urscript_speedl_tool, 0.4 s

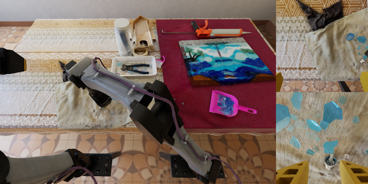R -177 499 207, -7 100 3, 68 7 -73, 33. L -390 248 211, -1 89 46, 100 1 0, 93. Camera 552, -1 89 45, 100 1 0

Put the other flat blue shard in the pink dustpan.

speedl(in_tool([0.001, 0.010, 0.030, -0.07, 0.02, -0.02]), a=5) # right
rq_move(163) # right
speedl(in_tool([0.000, 0.000, 0.000, 0.00, 0.00, 0.00]), a=5) # left
rq_move(0) # left
